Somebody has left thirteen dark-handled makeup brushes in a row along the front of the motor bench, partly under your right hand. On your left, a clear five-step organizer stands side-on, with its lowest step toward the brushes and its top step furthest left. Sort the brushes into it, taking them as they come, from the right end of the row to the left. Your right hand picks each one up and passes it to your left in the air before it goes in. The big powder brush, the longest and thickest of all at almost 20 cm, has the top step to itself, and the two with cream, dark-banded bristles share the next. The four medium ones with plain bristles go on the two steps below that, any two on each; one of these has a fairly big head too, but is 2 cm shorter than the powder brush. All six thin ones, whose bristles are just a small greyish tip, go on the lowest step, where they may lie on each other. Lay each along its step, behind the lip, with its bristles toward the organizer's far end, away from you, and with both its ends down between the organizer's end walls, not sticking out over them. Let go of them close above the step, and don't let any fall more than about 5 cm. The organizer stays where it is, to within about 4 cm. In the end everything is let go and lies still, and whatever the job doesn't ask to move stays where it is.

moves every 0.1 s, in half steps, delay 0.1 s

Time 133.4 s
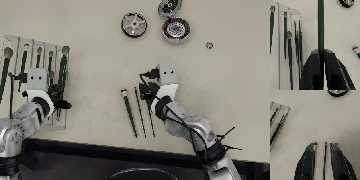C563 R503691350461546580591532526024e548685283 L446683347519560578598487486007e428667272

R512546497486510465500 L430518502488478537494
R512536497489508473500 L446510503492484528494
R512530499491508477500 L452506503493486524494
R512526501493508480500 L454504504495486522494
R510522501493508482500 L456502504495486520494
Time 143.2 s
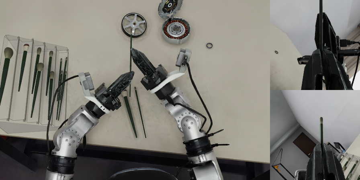C563 R495656356439455565515575565003e538687283 L496666345574468559520426435003e450686274

R500500500498500500523
R498498498500500500515
R498498496
hold
hold
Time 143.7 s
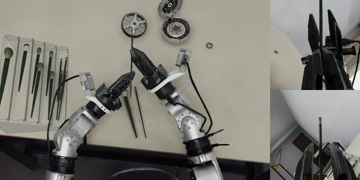C563 R495656356439456566515575564024e539687283 L497665345574468559520427435003e450686274

hold
R508502498 L488500499
R518500497 L478498499
R526506495498502494500 L462502502497496510498
R530512494497502488500 L452504505495492518498
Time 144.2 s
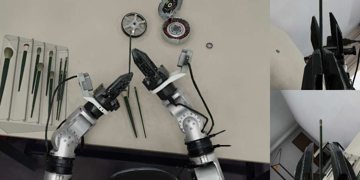C563 R497657356439457566516575564024e540687283 L495666345575470559521427435003e448686273

R516524495491504477500 L451516511491486528498
R504532494488506471500 L455522514488484531498
R498538494488508467500 L457526516486482535498
R494544494488508463500 L455528516486482537498
R494544494488508463500 L457526518488480537498
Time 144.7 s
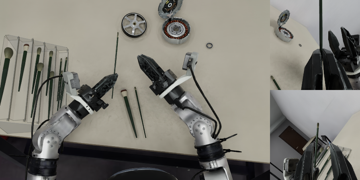C563 R500663354435473571533575558024e545687280 L485672347573493568545430445003e441683272

R496544494486508463500 L455524518490480538498
R496546494486508463500 L455522520490480538498
R498546494486508463500 L453526519488480539498
R498548496486510461500 L453526519488480539498
R500548496488510461500 L453528519488480541498
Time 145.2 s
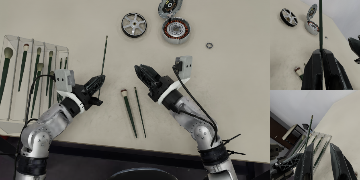C563 R499672353435499576555568548024e547687280 L475678350561520577571443459003e437679273

R500546496488510463500 L451528519488480541498
R500544496488510463500 L451528519488480541498
R500542496488510463500 L449530519488480541498
R502542496488510461500 L447530519488478541498
R504542496488508461500 L445530519488478541498
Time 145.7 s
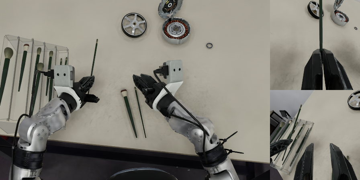C563 R499682351444523579575554538024e548686281 L467685353541544580590465474003e435674276

R502544496488508463500 L445528519488478541498
R502546496486510463500 L443528519488478541498
R504546496486510463500 L441528519488478541498
R506546496486510461500 L443530519488478541498
R506548496486510461500 L445528519488478541498
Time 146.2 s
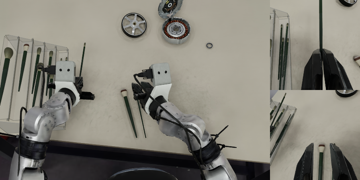C563 R498690349457544579589535529024e545685284 L457692357514560579599493488003e437671281

R504546496486510463500 L445526517488478541498
R506544498488510465500 L447524515488478539498
R508534500491508473500 L457516512492484530498
R510528501493508478500 L461512510495486524498
R508524500493508480500 L463508510497488522498
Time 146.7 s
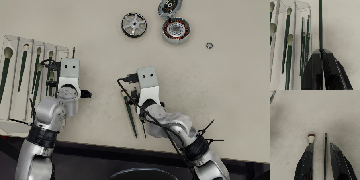C563 R498698348473559576596515522024e541684286 L449698359488567573598518499003e441669286

R506520500495506482500 L469504512497488520498
R506518500495504484500 L471500510497488518498
R506516502495504486500 L475498511499490514498
R508514502497506486500 L473500509499490514498
R506514502497506486500 L475498511499490516498
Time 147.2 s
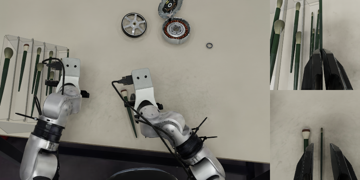C563 R499702348482564574598505519024e538683287 L445701360476568569595530504003e443668288

R506512502497504488500 L477496511499492514498
R506508502498502492500 L481492509501494510498
R506504502 L486490505502496504498
R504502502 L492488506
R506502502 L492488506
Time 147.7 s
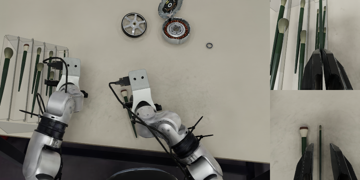C563 R499703347486566574598500518024e537683288 L443702360470568567593536506003e445667290

R506502504 L492488506
R504502502 L492488506
L492490506
L494494504
L498496502
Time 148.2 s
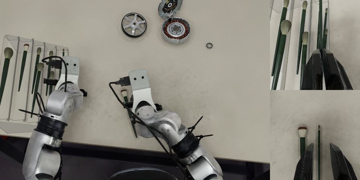C563 R499704348487566574598499518024e537683288 L442701361469567567593536506003e445667290

hold
hold
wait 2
R500508500 L498508502
R498518500 L496516502
R496536498 L490534499
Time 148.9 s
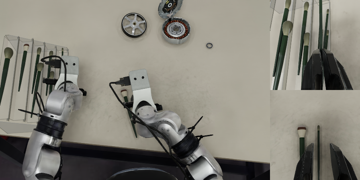C563 R500704348488566574598499517024e537683288 L442701361469567568593536507003e445667290

R496550498 L488548497
R498548498 L488548495
R498538500 L490540497
R498526500 L492530498
R500518500 L494526496
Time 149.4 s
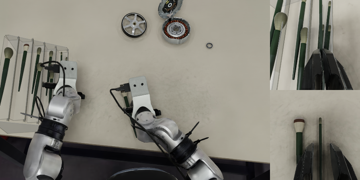C563 R499713347488566574599499517024e537685285 L439708362469566568593536508003e445669289

R498510498500500500476 L498520494498502502514
R498506498500500500476 L500514494498502502508
R498506498498500502489 L502510496
R496506496 L502510496
R498506496 L502510496
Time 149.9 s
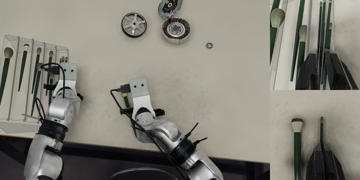C563 R499714348488566574599499517003e537685285 L439709362468566568593537508011e445669289

R498506496 L500510496
R498494496 L504496496
R498484496 L508480496
R498464498500498504498 L518458495500502492515
R496444502503498510498 L526440495505504486515
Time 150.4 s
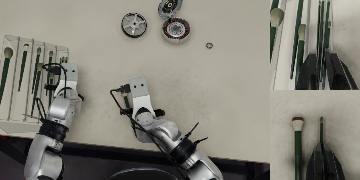C563 R499714347488567573599499517003e537685285 L440708361468566568592538506014e445669288

R496436508511496523498 L536440494509512474509
R497438510514494531498 L545450490512516465500
R495442510516492537498 L545460486512518459500
R491440510516490539498 L549462487512520455500
R493440512516492541498 L549458487514520455500
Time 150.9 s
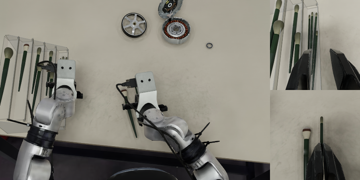C563 R499703348474559576596514522003e541685284 L447699359488566574598518500025e439669285

R493440512516492541498 L549456487516520455500
R495440510516492541498 L549454487517520453500
R497440510516492539498 L545454486517520453500
R497440510516492539498 L543454488516518455500
R497440510516492539498 L543454486516518455500
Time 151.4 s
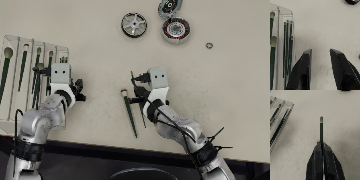C563 R497694350454541579587538531003e545686282 L456692355519558579598487486025e435671279

R499440510516494541498 L543452486516518455500
R501438510516494541498 L541452486516518455500
R501440510516494539498 L539452486516518455500
R501442510516492539498 L539452484514518455500
R503444510514492539498 L539452484514520455500
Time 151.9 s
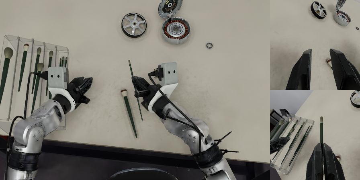C563 R496683352441518578571557541003e546687280 L465684352546539580586459470025e434674274

R505444510514494539498 L539452484517520453500
R506446508514494539498 L537454484515518453500
R504446508514494539498 L535456484514516455500
R506446508514492539498 L535456484514518455500
R505444510514492539498 L533456482514518455500
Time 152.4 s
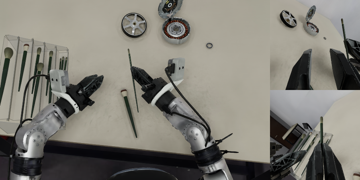C563 R495673353434493575550570551003e545688280 L475676349566512574564439453025e436678272

R505442510514494539498 L531458482512518455500
R504442508514494539498 L531456482512518455500
R506444508516494539498 L531458482512518455500
R506444508516492537498 L531460482512516455500e536522502
R506454506512494529498 L523468485510514464500
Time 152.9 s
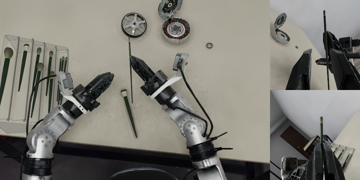C563 R494662355435468569526575560003e541688281 L483667346575482564534428440025e440682272

R506464504509496523498 L515476489507510474500
R504476502505498514498 L502488494505504488500
R504484502504500508498 L502490496502502492500
R502488500 L500496498
R502488498
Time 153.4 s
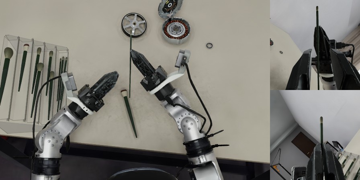C563 R495658356438458566516576563003e539687283 L486664344575469559521427435025e444684272

R502488498 L500496498
R502488498 L500496498
R500488498 L500496498
R500492500 L500496498
R500496500
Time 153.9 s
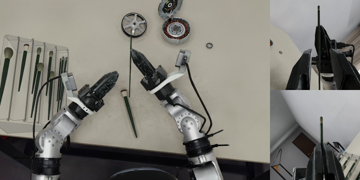C563 R495657356439456566515575564003e539687283 L486664344575469559520427435025e444685272

hold
hold
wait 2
L508502500
L518504503
L538508504
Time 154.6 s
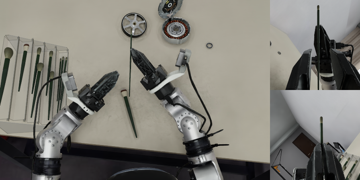C563 R495657356439456566515575564003e539687283 L487663344574467559519426435025e445685272

L554514507
L550512505
L540508504
L522506503502500504474
L512504503502500504474
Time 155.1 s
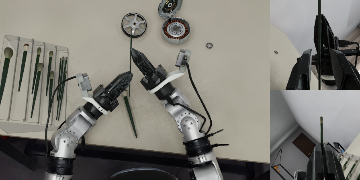C563 R495657356439456566515575564003e539687283 L495665345574467559519426435019e450687273

L506502502502500504488
L506500500
L506500500
L506500500
R500500500500500498526 L506500500
R498500500500500498526 L504500500
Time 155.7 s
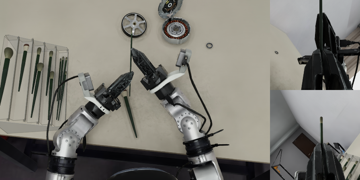C563 R495656356439456566515575564007e539687283 L496666345574468559520427435003e450687273

R498500500500498500517
hold
hold
hold
hold
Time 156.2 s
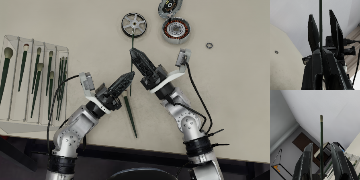C563 R495657356439456566515575564027e539687283 L496666345574468559520427435003e450686274

R510498499 L490498499
R520498497 L478498497
R526504493498502494500 L462502498496496508498
R528512494497504488500 L452506499493492516498
R514524493493506478500 L452518501489486525498
R502534492492506470500 L456526502488484531498
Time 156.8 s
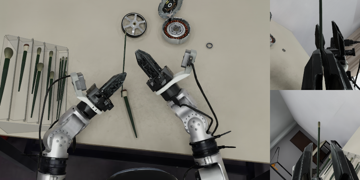C563 R499658355437460567520575563027e542687282 L490667345575476561528427437003e446685273

R492540492490506465500 L458530502486482533498
R488544491488506461500 L456530504486482535498
R488544491488508461500 L456530504486482535498
R490546491490508461500 L456530504486482537498
R492546492490508463500 L456532504486482537498
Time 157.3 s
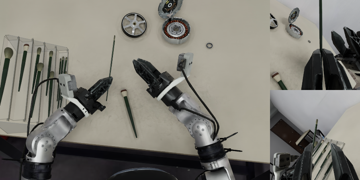C563 R497666353432483572541572556027e546687281 L481674346570503572555434449003e439682270

R494548492490508463500 L454532504486480537498
R494548492488508461500 L454530504488480535498
R494548492488508461500 L454528504488480535498
R494546492490508461500 L454528506488480537498
R494542494490508463500 L454528506488482537498
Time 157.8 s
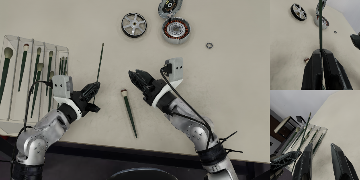C563 R495676351434508575562562548027e547686281 L472681346554530579579450465003e435679270

R494542494490508461500 L454530504486482537498
R496542494490508461500 L452532503486480539498
R496544494490508461500 L452532503486480539498
R496544494490508463500 L452532503488480539498
R496544494490508463500 L450532503488480539498
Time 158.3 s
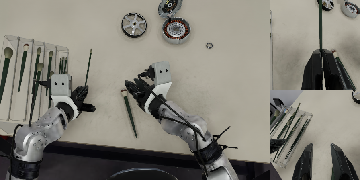C563 R493685349443532576579546540027e546685283 L463688347532550580594473480003e433676272

R498544494490510463500 L446532503486480539498
R500546496490510461500 L444532505486478539498
R500548496488510461500 L444534503486478541498
R500548496488510461500 L446534503488478541498
R504544496490510465500 L450530503488480537498
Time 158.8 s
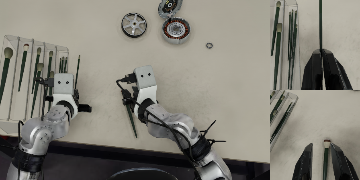C563 R492693347458551575591525534027e541684286 L454694348505564577600500493003e434674276

R506534498493508474500 L460522502491484528498
R506528498495506478500 L464516502493486522498
R504524500495506480500 L468514500495488520498
R504520500495506482500 L470512502495490518498
R506518500497506484500 L472510502495490518498
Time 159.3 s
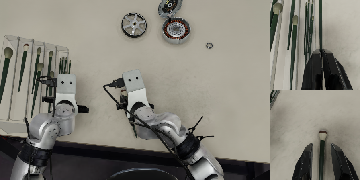C563 R491699346470561573595510530027e537683288 L448699348486568572598519501003e436673278

R506516500497506486500 L476508503495490516498
R504514500497504488500 L476508503497490514498
R504514502497504488500 L476508501497490514498
R504514502497504488500 L478506503497492512498
R504508502498504492500 L484500503500494508498
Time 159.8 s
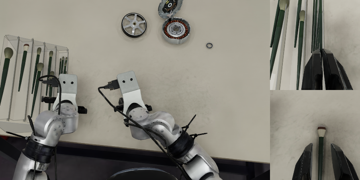C563 R490702345477566572596502529027e534682289 L444701348476568569596529504003e437673280

R506504502 L486498501500496504498
R506502502 L490498501
R506500502 L492498502
R506500502 L490496501
R504500502 L490496501
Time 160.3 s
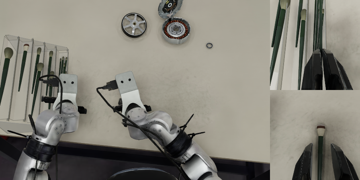C563 R491703345479567571596500528027e533682289 L444702348474569568595531505003e438673280

L492496502
L492496502
L496498500
hold
hold
